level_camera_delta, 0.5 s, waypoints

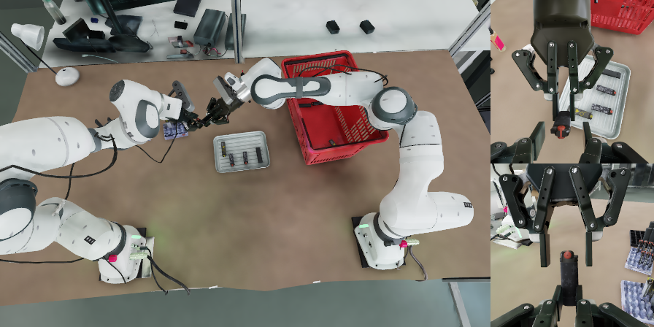R -171 932 601, -78 49 -39, -44 0 90, 19. L -200 900 584, 49 84 24, 44 -1 -90, 46. Camera 1166, -1 91 41, 100 1 0

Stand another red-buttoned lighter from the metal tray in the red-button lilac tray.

R500501499500500500481 L500500499500500500458
